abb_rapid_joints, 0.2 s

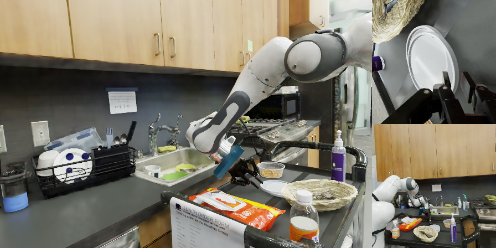R joints 23 51 -6 -79 -24 89 59, 561 66 30, -42 -63 -66, 34 57 -75, 21. Camera -110 636 377, 92 -39 -12, -39 -92 -6
MoveAbsJ [23.4,50.6,-5.7,-79.2,-24.2,89.5,58.8], vmax, fine, tool0;
g_MoveTo 21.0;

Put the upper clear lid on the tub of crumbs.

MoveAbsJ [23.8,51.9,-6.0,-79.1,-25.8,91.8,59.0], vmax, fine, tool0;
g_MoveTo 20.7;
